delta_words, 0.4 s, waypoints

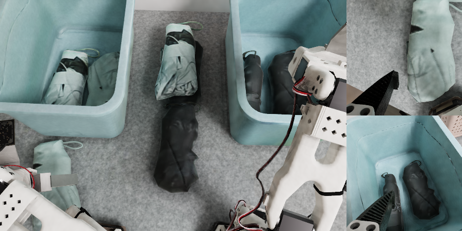R 202 337 228, 23 67 70, 93 6 -36, 84. L -223 457 75, -28 95 17, 94 23 26, 90. Camera 563, 1 92 40, 100 -1 0

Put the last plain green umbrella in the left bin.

R open 1 L left 16 down 75 away 15 tipnear 3 cw 6 tipright 2 close 1
